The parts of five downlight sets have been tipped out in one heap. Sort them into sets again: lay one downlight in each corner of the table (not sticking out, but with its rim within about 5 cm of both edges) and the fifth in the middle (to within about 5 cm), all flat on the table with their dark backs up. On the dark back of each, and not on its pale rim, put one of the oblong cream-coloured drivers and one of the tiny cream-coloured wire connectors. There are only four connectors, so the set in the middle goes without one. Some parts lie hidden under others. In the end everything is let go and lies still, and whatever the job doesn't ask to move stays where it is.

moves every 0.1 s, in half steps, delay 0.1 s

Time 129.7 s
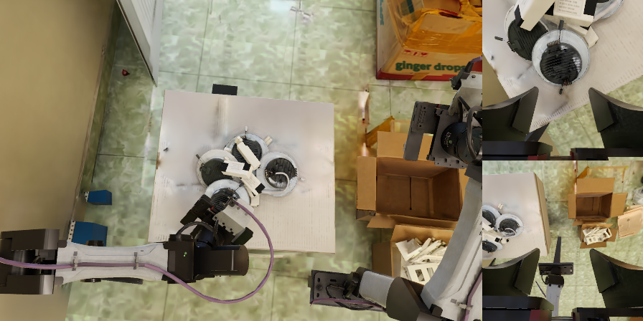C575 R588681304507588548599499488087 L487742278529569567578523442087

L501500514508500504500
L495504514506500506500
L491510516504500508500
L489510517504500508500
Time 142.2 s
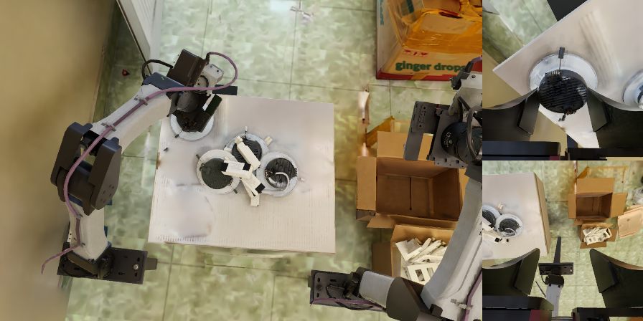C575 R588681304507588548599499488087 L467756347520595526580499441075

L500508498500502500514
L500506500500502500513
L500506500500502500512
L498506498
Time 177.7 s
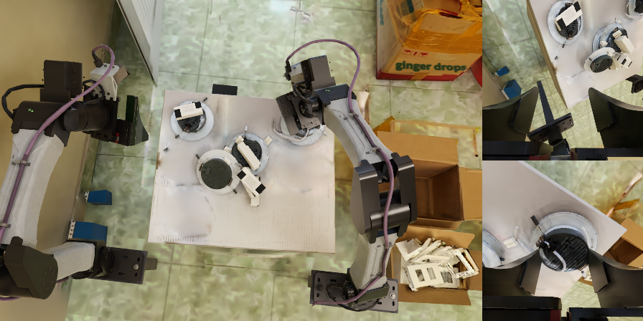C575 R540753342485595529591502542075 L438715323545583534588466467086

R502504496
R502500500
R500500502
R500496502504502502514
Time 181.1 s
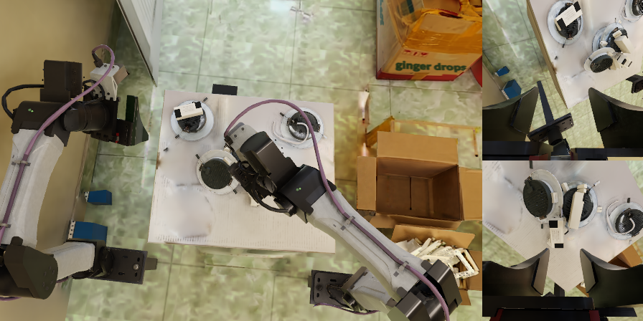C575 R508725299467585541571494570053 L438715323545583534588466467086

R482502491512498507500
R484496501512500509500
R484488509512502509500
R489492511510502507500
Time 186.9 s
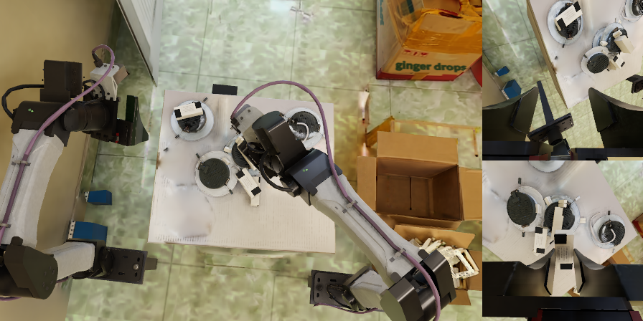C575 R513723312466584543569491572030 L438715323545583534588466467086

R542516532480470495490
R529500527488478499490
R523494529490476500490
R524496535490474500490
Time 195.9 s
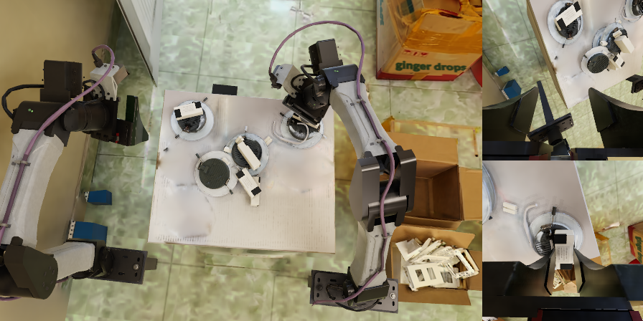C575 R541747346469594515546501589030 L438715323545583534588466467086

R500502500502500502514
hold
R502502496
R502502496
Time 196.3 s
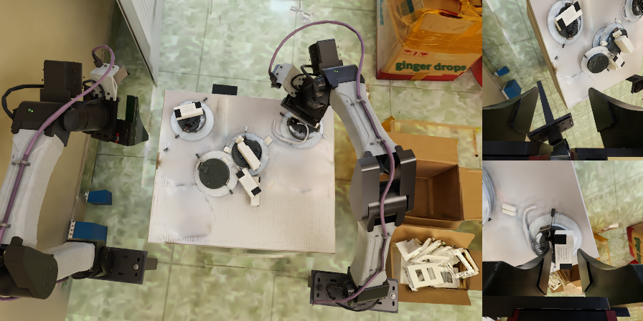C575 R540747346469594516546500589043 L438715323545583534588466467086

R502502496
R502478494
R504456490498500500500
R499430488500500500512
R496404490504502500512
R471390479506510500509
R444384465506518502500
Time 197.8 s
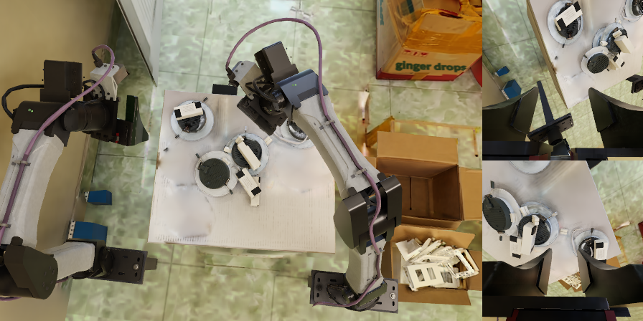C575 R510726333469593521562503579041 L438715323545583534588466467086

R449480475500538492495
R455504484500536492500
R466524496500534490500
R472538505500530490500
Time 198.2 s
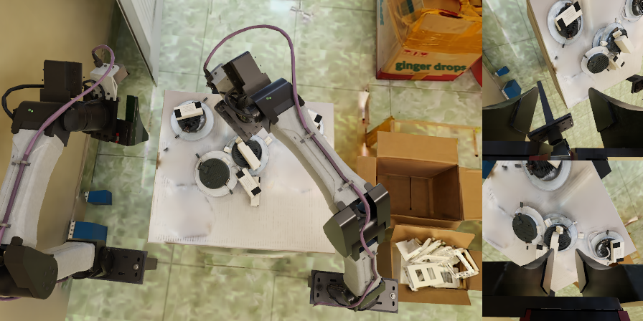C575 R499722328471592525570503571036 L438715323545583534588466467086

R477542513500526490500
R487532519504520492500
R495528522506516492500
R501528522506512492500
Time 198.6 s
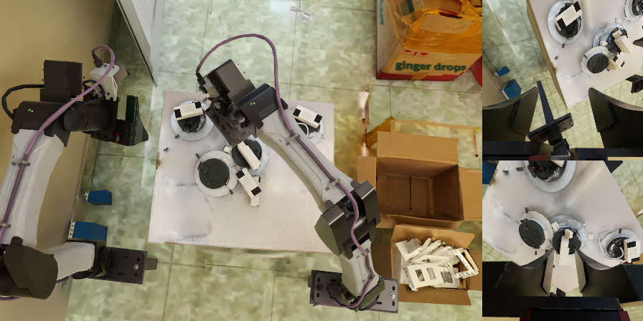C575 R496726326474594524575504566036 L438715323545583534588466467086

R503534520506510492500
R505540518504510492500
R507546514502508490500
R509546512501508488500
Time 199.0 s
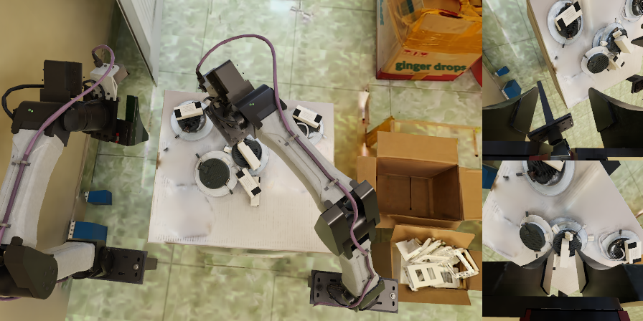C575 R495727327474593525577504564036 L438715323545583534588466467086

R507544512502508490500
R509546512502506490500
R509542512502506490500
R509536514502506490500
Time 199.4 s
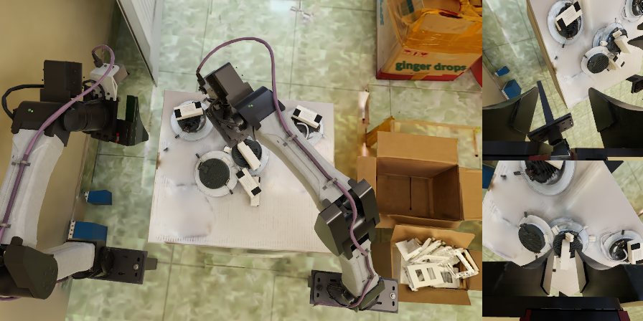C575 R495729326475594525577504564036 L438715323545583534588466467086

R509532514504506490500
R509532514504506490500
R509532514502506490500
R509530512502506490500
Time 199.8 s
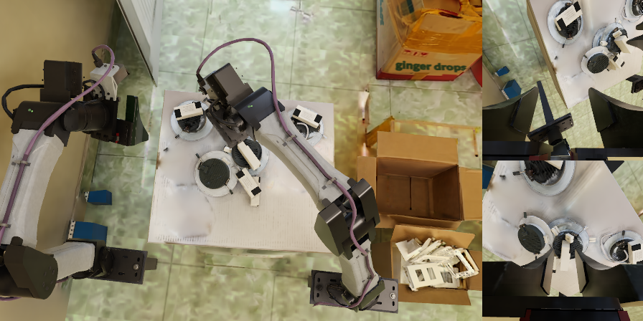C575 R495729327475593525577504564036 L438715323545583534588466467086

R509530512502506490500
R509530512502506490500
R509530512502506490500
R509530512502506490500
R509528512502506490500
R506518508502504494500
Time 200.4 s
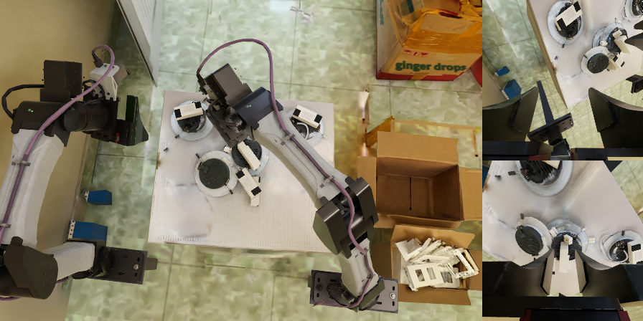C575 R496732328478594525578502563036 L438715323545583534588466467086

R504508504
R502502502
hold
hold
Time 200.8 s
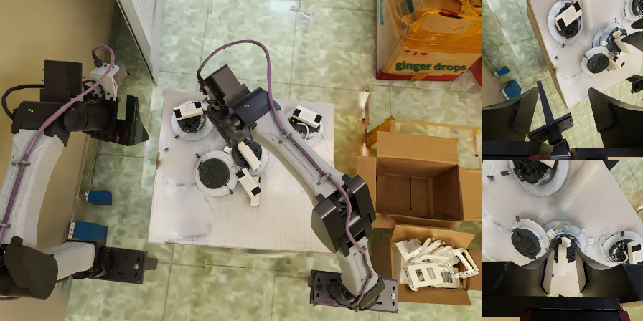C575 R496733328479594526578501562036 L438715323545583534588466467086

hold
hold
hold
R502496500
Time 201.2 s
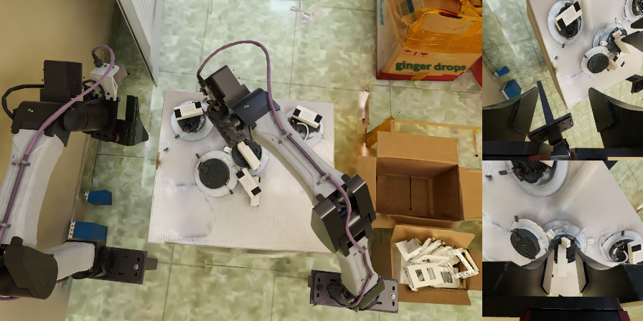C575 R496733328480594526579500562036 L438715323545583534588466467086

R502496500
R504506500500506498500
R506514500498514498500
R504520502498516498500
R502524504498516498500
R500528504500510500500
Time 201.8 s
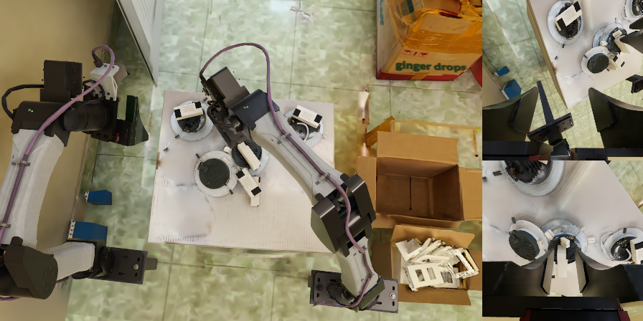C575 R497735328482595527582500557036 L438715323545583534588466467086

R500532502500506500500
R500532500
R498524504
R496514506
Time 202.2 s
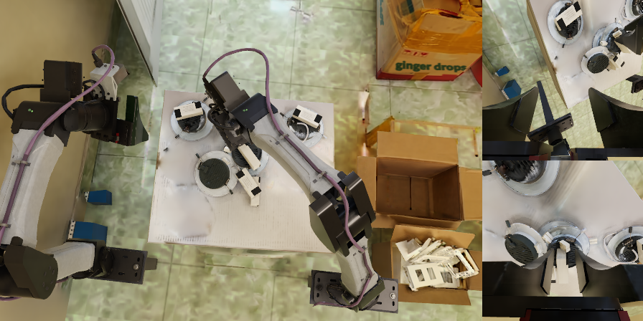C575 R497740328483595527584500555036 L438715323545583534588466467086

R496514506
R498512504
R496506506
R496502506502500500500
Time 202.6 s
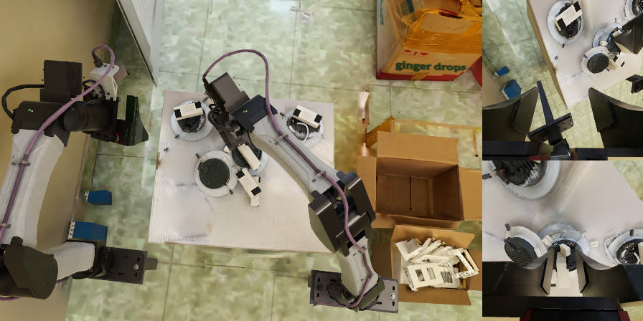C575 R497741328482594528584500555036 L438715323545583534588466467086

R496500506
R496500506
R496500506
R496500506
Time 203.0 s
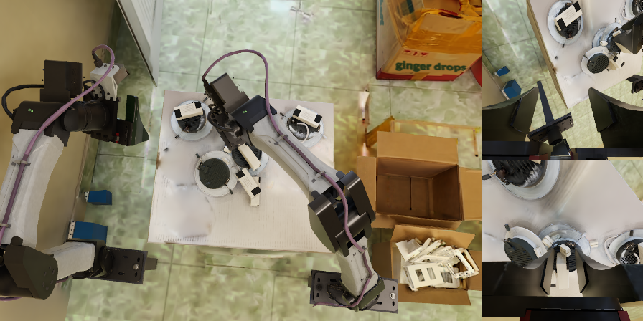C575 R497741328483594528584499555036 L438715323545583534588466467086

R496500506
R496500506
R496500506
R496500506
R496498506
R496496506
R496492504
R498494504
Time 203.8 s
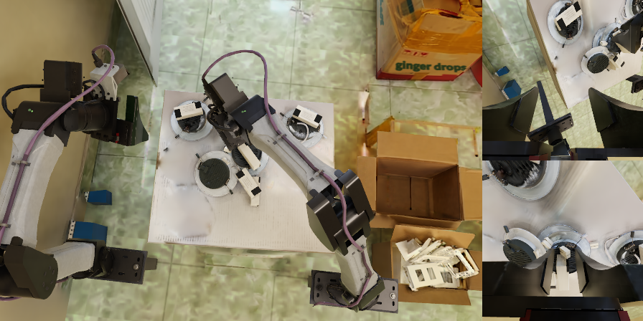C575 R496741329483594528584499555036 L438715323545583534588466467086

R498494502
R498494502
R498494502
R498494502
R498494502
R500496502
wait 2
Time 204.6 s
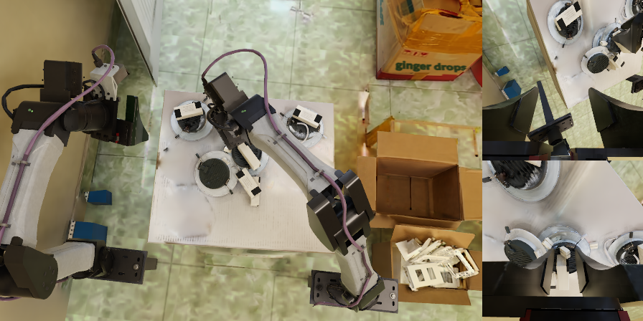C575 R496741329482594528584499555036 L438715323545583534588466467086

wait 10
R500498500500500500464
R500498500500500500464
R500498500500500500483
R500498500500500500493
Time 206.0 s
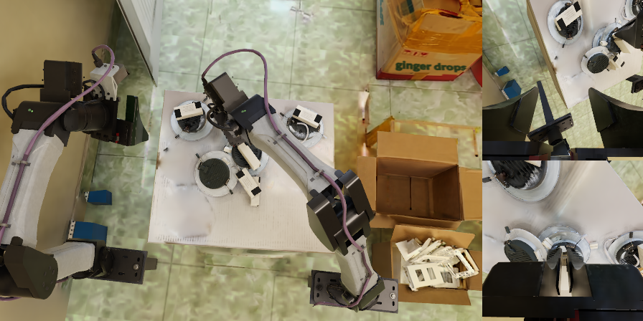C575 R496741329482594528584499555008 L438715323545583534588466467086

R500498500500500500493
R500498500500500500493
R502476496
R504454494498500498493
R506430492
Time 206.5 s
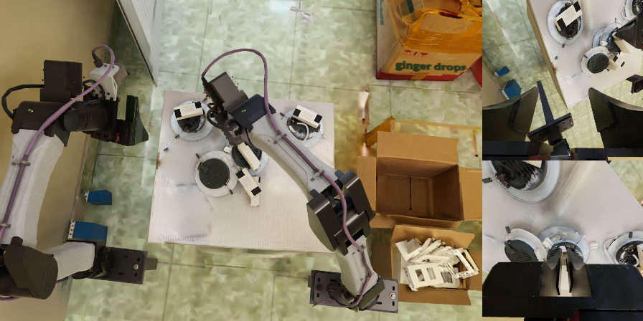C575 R496739329482594529584499555008 L438715323545583534588466467086

R509420488
R542428492496510498493
R570434497494522498493
R594462505496534500493
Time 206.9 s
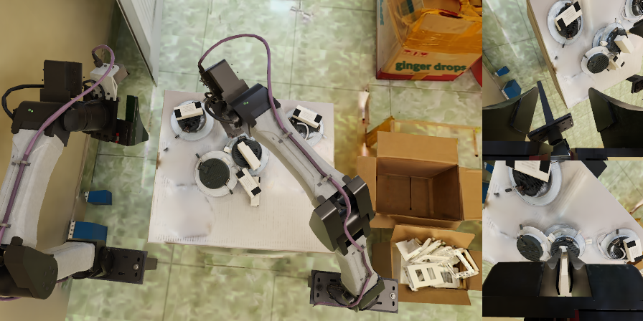C575 R496729330482594530585500553008 L438715323545583534588466467086

R607466519502544504493
R585472514506536506493
R577486514506536506493
R573500518506538504493
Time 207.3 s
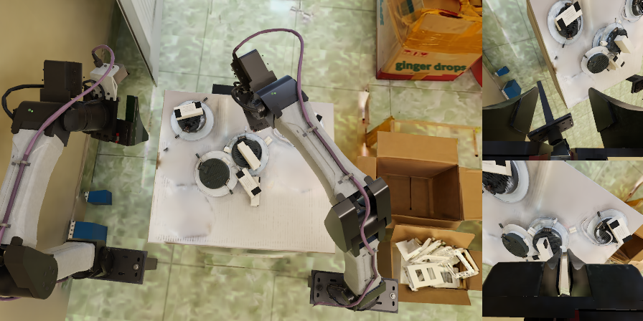C575 R511726334488594532593500536008 L438715323545583534588466467086

R563504513506534504493
R573502516506538504493
R581498522508540506493
R571494521508536506493
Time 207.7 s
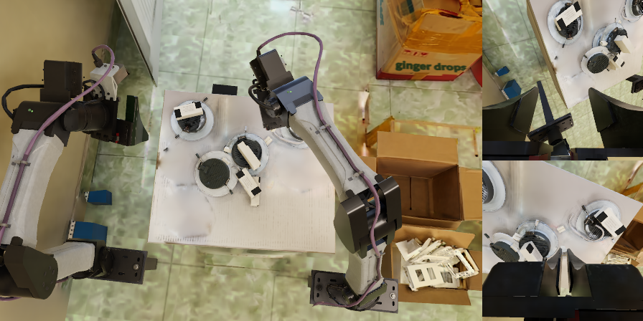C575 R520730335493594532598500522008 L438715323545583534588466467086

R573498520508538504493
R575506518508540504493
R565504513508534504493
R559514511506530504493
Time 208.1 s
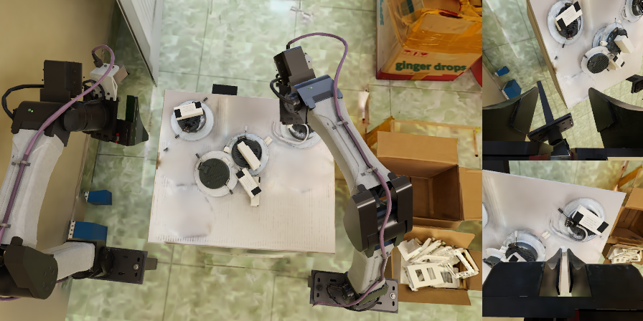C575 R532734338500594533600500501008 L438715323545583534588466467086

R545516514508526502493
R535518510508522502493
R520520505506514502493
R510522502504508502493
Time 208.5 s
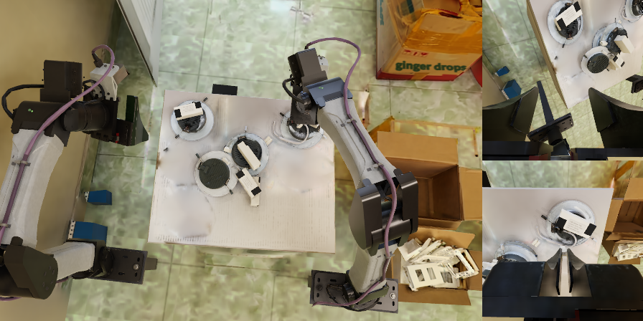C575 R537738340503594534600500491008 L438715323545583534588466467086

R506520500
R504520498500504500493
R504518496
R504520494
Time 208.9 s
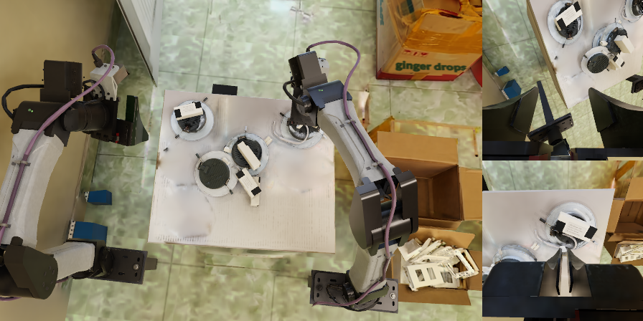C575 R537740340502594535600501491008 L438715323545583534588466467086

R504526492498502498493
R502532490
R502532490496500498493
R502528490
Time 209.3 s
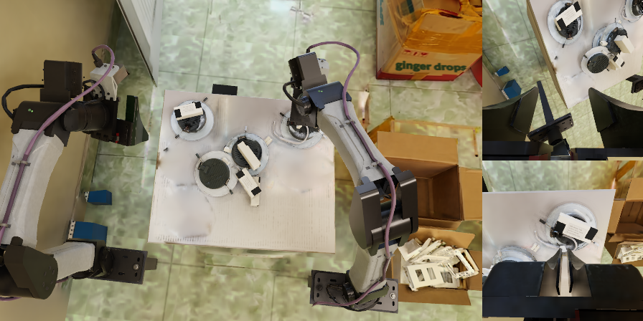C575 R537741340502594535600501490008 L438715323545583534588466467086

R502526492
R502526490494500498493
R501524488494500498493
R501524488494500496493
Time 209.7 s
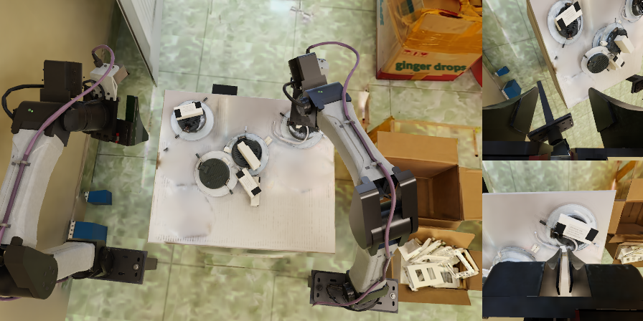C575 R537741341502593535600501490008 L438715323545583534588466467086

R501524488494500498493
R501524488494500498493
R501522488494500498493
R501524488494500498493
R501524488494500498493
R501524488494500498493
R501522488494500498493
R501524488494500498493
R502522490
R502520490
R502518490
R502516490
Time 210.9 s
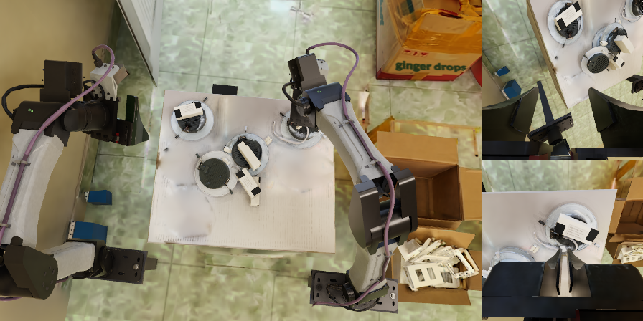C575 R537742340503594535600501490008 L438715323545583534588466467086

R502516490
R502516490
R502516490
R502516490
R500514492
R500510496
R498506498
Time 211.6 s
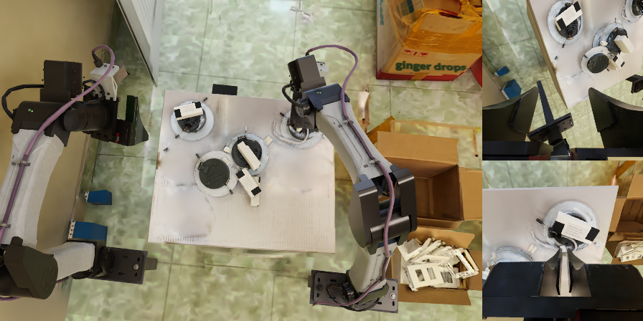C575 R537744339503594533600500490008 L438715323545583534588466467086

hold
hold
hold
hold
